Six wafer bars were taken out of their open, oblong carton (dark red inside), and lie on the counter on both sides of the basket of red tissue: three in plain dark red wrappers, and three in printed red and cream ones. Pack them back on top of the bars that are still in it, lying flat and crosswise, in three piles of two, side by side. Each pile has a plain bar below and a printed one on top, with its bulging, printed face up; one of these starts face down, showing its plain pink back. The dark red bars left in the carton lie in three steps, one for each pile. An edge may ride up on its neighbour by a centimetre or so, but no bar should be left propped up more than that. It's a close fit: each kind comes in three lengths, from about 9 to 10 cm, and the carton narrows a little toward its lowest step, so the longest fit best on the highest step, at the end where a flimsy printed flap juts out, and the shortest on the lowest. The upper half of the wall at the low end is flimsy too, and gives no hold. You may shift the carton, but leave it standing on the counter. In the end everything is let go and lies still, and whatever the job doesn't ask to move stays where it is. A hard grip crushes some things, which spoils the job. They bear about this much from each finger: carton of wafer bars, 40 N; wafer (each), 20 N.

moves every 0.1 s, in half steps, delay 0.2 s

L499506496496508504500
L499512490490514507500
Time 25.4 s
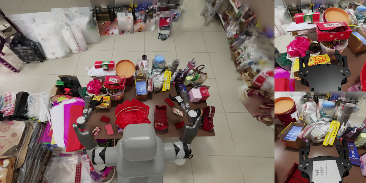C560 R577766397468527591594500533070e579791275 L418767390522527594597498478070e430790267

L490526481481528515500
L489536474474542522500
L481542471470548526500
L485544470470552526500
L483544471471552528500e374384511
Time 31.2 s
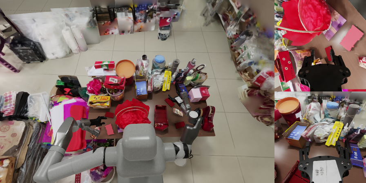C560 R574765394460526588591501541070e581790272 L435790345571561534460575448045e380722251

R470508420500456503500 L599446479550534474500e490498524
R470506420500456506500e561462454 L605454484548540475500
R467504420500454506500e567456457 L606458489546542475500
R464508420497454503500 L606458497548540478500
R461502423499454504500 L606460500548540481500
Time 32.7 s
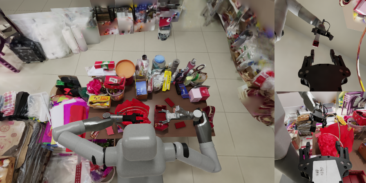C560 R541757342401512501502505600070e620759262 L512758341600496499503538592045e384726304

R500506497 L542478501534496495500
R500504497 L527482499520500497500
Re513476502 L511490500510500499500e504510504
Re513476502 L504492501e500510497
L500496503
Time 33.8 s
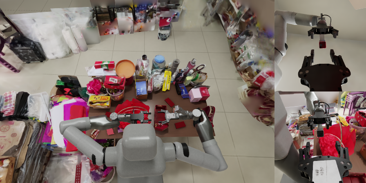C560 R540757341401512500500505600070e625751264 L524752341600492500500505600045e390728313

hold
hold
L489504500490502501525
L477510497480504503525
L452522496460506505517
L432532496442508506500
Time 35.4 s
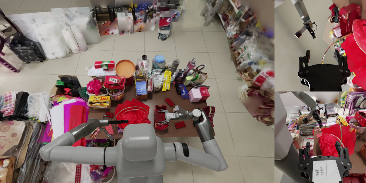C560 R540757341401512500500505600070e625750264 L480770338599509510488593535069e377723275

L400534506454460519500
L401534510456460521500e519470422
L402536517454460522500e515462452
L406546518452462525500
L412546533450466523500
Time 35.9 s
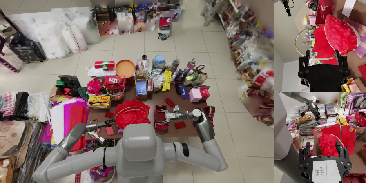C560 R540757341401512500500505600070e625750264 L454780340587535534469593483069e380720252

L417544547452468522500
L431544567452472522500
L444546580450476521500
L459546593449480519500
L469548600450480518500
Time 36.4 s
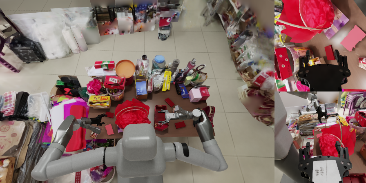C560 R540757341401512500500505600070e625750264 L432793351565569532464565433069e379718259

L479554596450480518500
L480564586447480518500
L491566562453484515500
L497568540460486514500e544540605
L500554517473490510500e533526566
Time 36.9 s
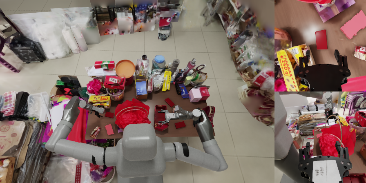C560 R540757341401512500500505600070e625750264 L423808372548588504472520406069e380728292

L504536507484492504500
L500522497491496503500
L497520494
L497520491
L497518491
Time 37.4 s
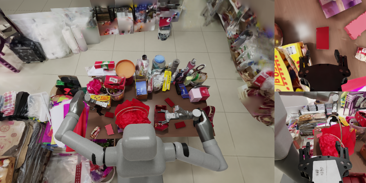C560 R540757341401512500500505600070e625750264 L423815377544590493477503403069e386733306

L497518491
L497520491
L496520490
L496518490
L496518490
L496518490
L496518490
L496518490
L496520490
L497506489
L497494486
L506486469503494511500
L516482459510490519500
L522510462510494516500e479476459
L519544473508494514500e492490480
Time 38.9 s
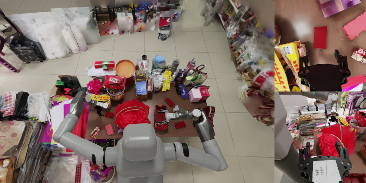C560 R540757341401512500500505600070e625750264 L424813374538592496481503402070e384731303

L510556482504494513500
L509552489503498506500
L504540493501498504500
L504528493
L506514497
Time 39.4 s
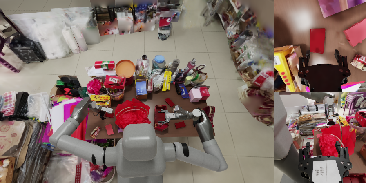C560 R540757341401512500500505600070e625750264 L426822370529596504485509401070e382730298

L503508497
L500504497
L500504497
L500504497
hold
hold
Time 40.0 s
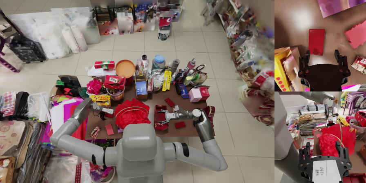C560 R540757341401512500500505600070e625750264 L427824370528596504486508401070e382730298

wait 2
L503506506
L503510511
L504520516
L504528518
L505530511
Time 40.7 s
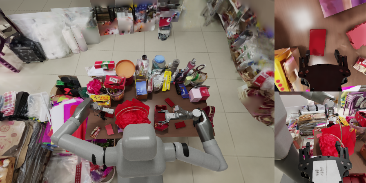C560 R540757341401512500500505600070e625750264 L427826371528596504486508401070e383731300

L504530507
L501522501
L500514500
L500506500500502500494
L501502499500502500494
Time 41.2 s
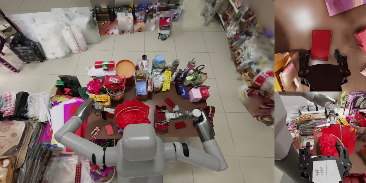C560 R540757341401512500500505600070e625750264 L428832374528596504486508401070e385734304

L501500499500500500488
L500498500500500500488
L500498500500500500488
L500500500500500500488
L500500500500500500491
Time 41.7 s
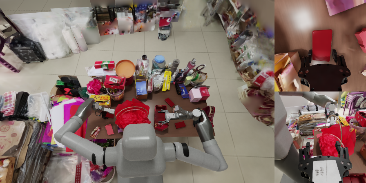C560 R540757341401512500500505600070e625750264 L428833374528596504485508401055e385734304

L500498500500500500494
L500498500500500500494
L500500500500500500494
L497486491501502499504
L495472483504504499500
L486438472511506495500
L484412460519510490500
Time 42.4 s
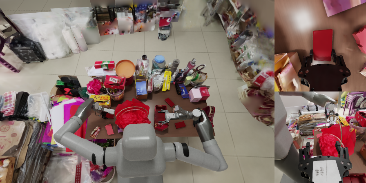C560 R540757341401512500500505600070e625750264 L428831372528596504484509402051e384733301

L477398459524514488500
L477398459528516486500
L476410467527512488500
L479424473521510490500
L486448483516508493500
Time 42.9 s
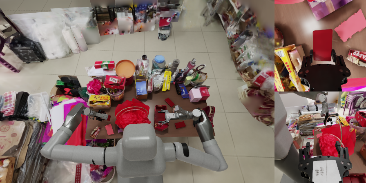C560 R540757341401512500500505600070e625750264 L424810362539591517474528407050e377724280

L492466491510504496500
L497484497
L499492501
L501496501
L501496501
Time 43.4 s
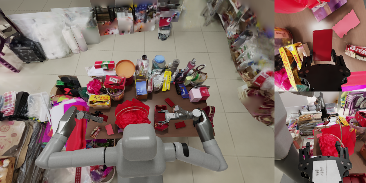C560 R540757341401512500500505600070e625750264 L421801358543587523471538412050e377721268

L500496503
L500496503
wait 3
L507492490507504496500
L516484479514510492500
Re513472504 L535472452530520485500
Re515464504 L552460436541528479500
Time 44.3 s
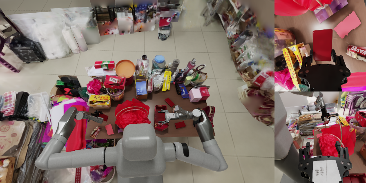C560 R540757341401512500500505600070e625750264 L422799358546585526470542415050e377720265

R501504499 L565456429544532477500
L572454436547534474500
L580454445546536472500
Re513466507 L584454452546538472500
Re515462507 L591452465547540474500e497508508
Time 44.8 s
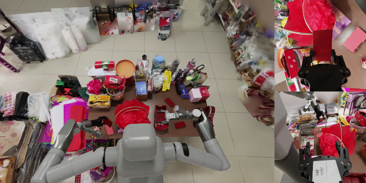C560 R540757341401513499500505600070e626747264 L436788346568562539462575446050e381716247

R499504499 L595454472546540475500e487508532
L602460479544542477500
L605460487546542475500
Re508474506 L608460493547540477500
Re510470507 L609462494548540481500
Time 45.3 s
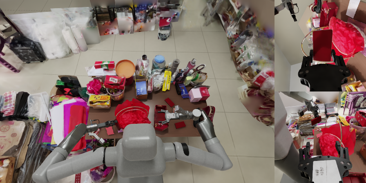C560 R541757341401513500500505600070e628742265 L462774337593525528474596503050e380720253

L610462496553534485500
L610462499557530487500
L609464494558524488500
L606464497562518490500
R500498500501500504500e507478507 L605464499565512492500e521534582
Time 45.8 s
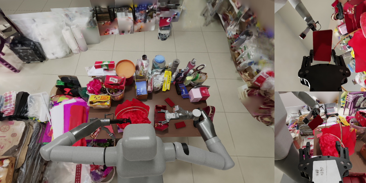C560 R540757341401513500500505600070e629739266 L489764338600502506495584555050e377724281

R501500499501498507500e507476510 L602466499567508491500e527538577
R503506497500498511500 L598464500565502490500
R501500499501498516500 L595468500565498492500
R501500499500498511500 L582470498557496492500
R501500501501498507500 L567476497548496492500
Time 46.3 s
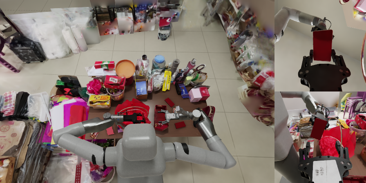C560 R541757341400506499499504600070e630736267 L514755341600495500501536593050e383730301

Re505482514 L545484495531496495500
Re504482510 L530490496518498496500
L514496495510500499500
L504498496e501510499
Le499510496
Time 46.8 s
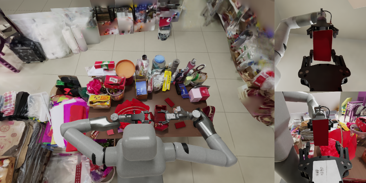C560 R541757341400502497497503600070e631734270 L526751341600491503498504600050e389734311

hold
hold
hold
hold
hold
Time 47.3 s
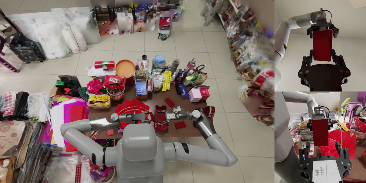C560 R541757341400502498498503600070e631734270 L526750341600491502498503600050e389735311

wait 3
R492500497 L500500500500500500507
R483498494
R468498490501498499495
R458500491501498499495
R459500490503496500494
R466500491
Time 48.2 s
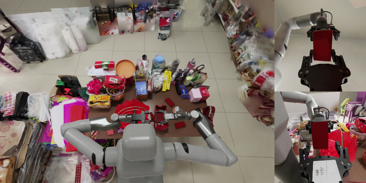C560 R536756341400502499499503600068e631733271 L526751341600491502498503600050e389735311

R477502494
R485500496
R492500497500500500495
R497500497500500500495
R500500497500500500494
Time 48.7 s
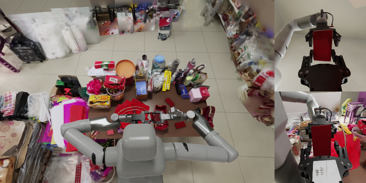C560 R530756340400502497497501600062e632729275 L526751341600491502498503600050e389735311

R499500499500498500494
R499500499500498500494e501494504
R500500497499500499494
R500500500500500500494
R500498500501500501494e501494504
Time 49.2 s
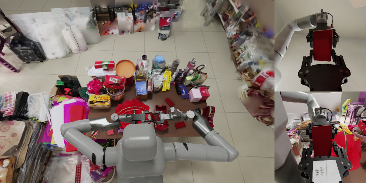C560 R530756339400502497497502600053e632729276 L526751341600491502498503600050e389735311

R500500500500500500494
R500500500499500499495
R501500501500500500495
R500500500500500500507
hold
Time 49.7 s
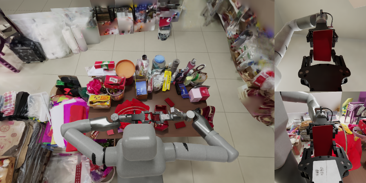C560 R530756339400502497497502600050e632729276 L526751341600491502498503600050e389735311

hold
hold
hold
R500500500500500500505 L500500500500500500520
L500500500500500500520
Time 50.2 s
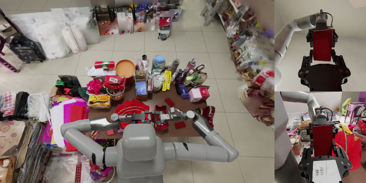C560 R530756339400502497497502600050e632729275 L526751341600491502498503600050e389735311

L501502501500500500514
hold
hold
hold
hold
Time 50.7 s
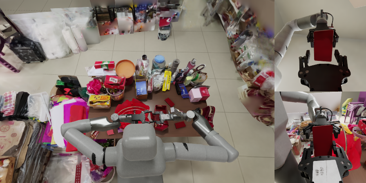C560 R530756339400502497497502600050e632729276 L527751341600491502498503600069e389735311

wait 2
R517508503500500494500 L480500500497500500500
R534518506500502489500 L460502499494502500500
R565538524502506473500 L426500499473508501500
R587554535502506459500 L401498499456514501500
R591556556504506452500 L405494503443518502500
R584556566504506446500 L421492502435520502500
R565554576502506442500 L426494502432516502500
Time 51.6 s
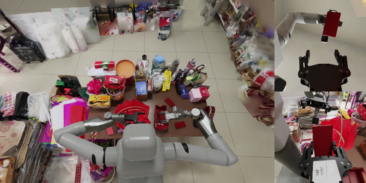C560 R544766344403526498499502600050e631731272 L511750338599490494508528596069e383731301

R550548583502506442500 L425504503429510505500
R538548585504502441500 L417522503432498510500
R533548585504502441500 L408534503436488515500
R527558577502502439500 L404546504439476518500
R523570567501502438500 L404552504443470522500
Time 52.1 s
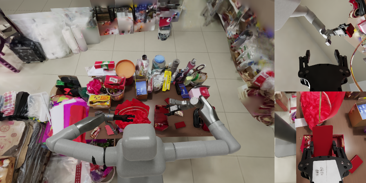C560 R559780364429571503505500600050e631718288 L491753338599490492513580559069e379726288

R515574544499502448500 L415548502454472522500
R510572527501502458500 L429540502466474519500
R505556511499500470500 L455526502479480512500
R500536500499498482500e488512528 L472514500489488508500
R501518499500500492500e501520507 L487506498494496503500
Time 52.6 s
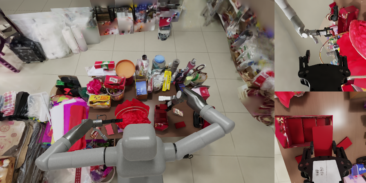C560 R563796377468594506507496600050e623703309 L471765339598509516488597520069e377721266

R497506497 L496500501
hold
hold
hold
hold
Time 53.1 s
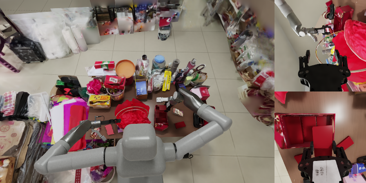C560 R563800377473596506506496600050e621705313 L468767338598512518485598516069e378720261

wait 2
R493510501 L489506500494494506500
R484518501501500496500 L476516501489490508500
R480524500502498490500 L452534502477478517500
R476524498500498489500e485516531 L432552502467470526500
R476520498499498493500e491524523 L419558500463468531500
R475514497 L418560502463470533500
R483510497 L419562503461474538500
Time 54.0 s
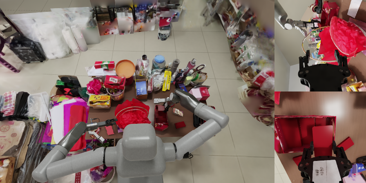C560 R560804378479598507506494600050e619706317 L457776339590532531469595492069e379718253

R489508500 L424562505460476539500
R494510500500500503500 L431560509458486543500
R496512501501500507500e510522493 L438558513458494546500e481500561
R500526508501500510500e509528494 L459546523460510548500
R501542513500502514500 L476542524458522546500
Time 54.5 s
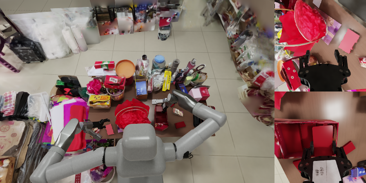C560 R557807378478597507505494600050e618709319 L437793341564572527444567451069e380716253

R504550513498502510500 L490544530460528545500
R506552509498502507500 L495548530463530542500
R500540503 L503550523468526534500
R500528500 L505552517473522529500
R497514500 L497538508481516524500
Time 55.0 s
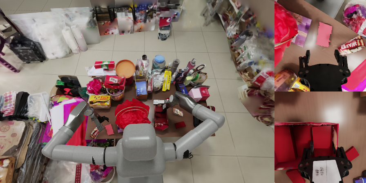C560 R557817380470595508507494600050e619715320 L430806345529595485416517448069e378726283

R499506499e493488507 L490522507488510517500
Re494486506 L494510503496504507500
L497504500
hold
hold
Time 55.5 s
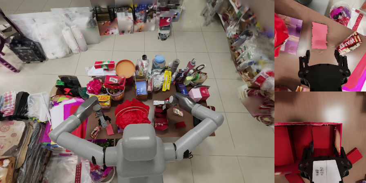C560 R557820380470595507507495600050e618715321 L430813346514595471410499456069e383724302

hold
hold
hold
hold
R500500500500500500514
R500500500500500500509
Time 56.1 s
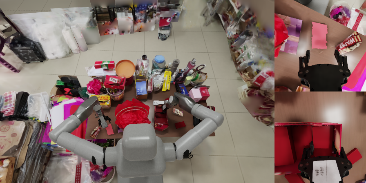C560 R557820380470595507507494600050e618715321 L430813346513595471410499456069e383724302

R500500500500500500505
hold
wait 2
R501480499
R504462499500498500500
R527428485500492503500
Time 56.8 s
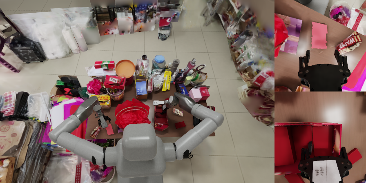C560 R557819380470595507506495600059e618714320 L430813346513595471410499456069e383723302

R551404470500488506500
R583420453500486508511
R603448439498484510511
R616482429496484510508
R617498428497484508500
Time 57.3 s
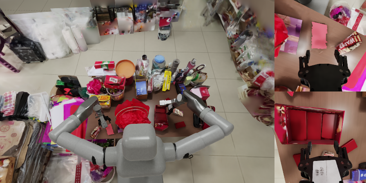C560 R569802371465594501494497600065e626712305 L430813346513595471410499456069e383723302

R614530431497486508500
R606550434497488508500
R584568443494490506500
R563574456494492506500
R541558471496494501500
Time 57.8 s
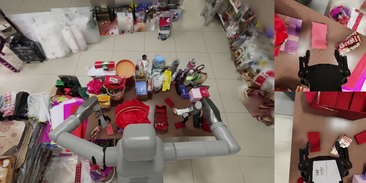C560 R596807354459591493478498597069e632721285 L430813346513595471410499456069e383723302

R524540482
R509518492
R504508493
R503502497
R503502497
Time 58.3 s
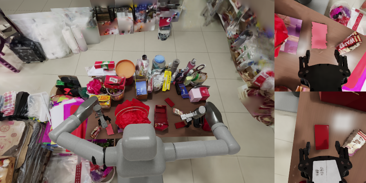C560 R603817349458590490475499597069e632721286 L430813346513595471410499456069e383724302

R503502497
R503502497
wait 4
R494510500502500493500 L504510499500502500500
R489520500503498483500 L507522499501506501500
R479538498504498482494 L513540493501510501494
R477554500504498485494 L517552492501512501494e512498527
R485552493502496490494 L514558489500510500495e515496530
R490544493 L504554493501508501500
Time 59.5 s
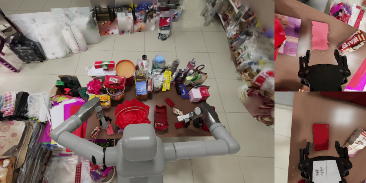C560 R602823350468595493475499597066e632721286 L432819346512596473409500460066e384725303

R496532493 L503546494
R497520494 L504540493
R499508499 L501528496
L501518496
R500502500500500500494 L501508499499502501494e505492511
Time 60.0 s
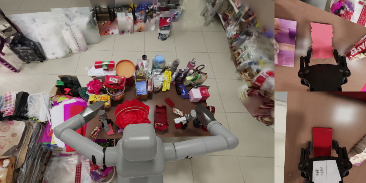C560 R600831349471596493473499596062e631720292 L433831345510596474407500464064e386726308

R497502500500500500494 L501504499499502501494e505490511
R497500500500500500488 L501500501500500500488
R497500500500500500488 L501500501500500500488
R500500500500500500490 L500500500500500500489
R500500500500500500493 L500500500500500500494
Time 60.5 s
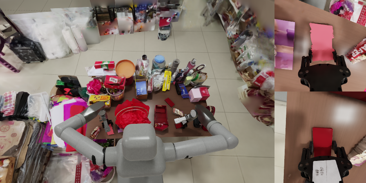C560 R600832349472596492473500596054e631719292 L433832345509596473407499464056e387726310

R500500500500500500494 L500500500500500500494
R500500500500500500494 L500500500500500500494
R500482500500502500504 L500480500501496496504
R499464501 L500462500506494492500
R493424510501508499500 L501420501516488482500
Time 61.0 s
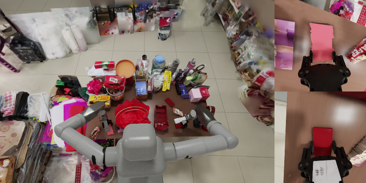C560 R600831348472596492473500596051e631720291 L433832345510596473407500464051e386725307

R487392513500512497500 L504388501522482473500
R469378525501514499500 L503378503532474464500
R459378532501516496500 L501386499536470457500
R426408544501518496500 L502412487539466451500
R400440555500518497500 L503436486542464448500
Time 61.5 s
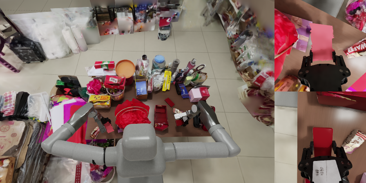C560 R597810349474596491483505598051e632722284 L435809344535594493416528453051e378721283

R390474554497512494500 L523440481543480447500
R390494554496512493500e459418621 L546438478543494447500
R403506541496508493500e453434610 L554440484536506457500e521500444
R426508536497506491500 L552446488529512466500e507496479
R447508523 L535464491517510480500
